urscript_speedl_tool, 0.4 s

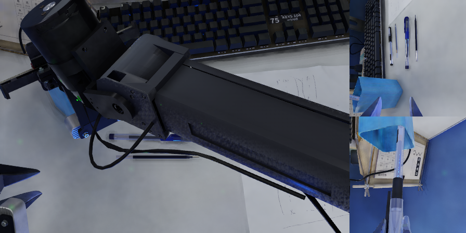R -182 513 427, -47 53 71, -85 -8 -52, 14. L -215 597 270, 68 47 57, -3 79 -62, 26. Camera 715, -5 85 52, 100 6 0

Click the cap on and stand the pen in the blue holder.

speedl(in_tool([0.086, -0.003, 0.078, 0.02, 0.10, -0.03]), a=5) # right
rq_move(255) # right
speedl(in_tool([0.000, 0.000, 0.000, 0.00, 0.00, 0.00]), a=5) # left
rq_move(181) # left
